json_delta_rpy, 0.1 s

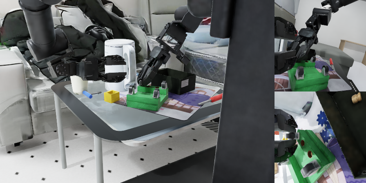R 353 -2 63, 15 56 -82, -97 26 -1, 20. L 319 107 143, -7 -99 -9, -26 10 -96, 28. Camera -527 573 387, 80 -50 -33, -53 -85 0

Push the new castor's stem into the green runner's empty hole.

{"right": {"position": {"x": 0.0, "y": 0.0, "z": -0.5}, "grip": 0.00}, "left": {"grip": 0.36}}
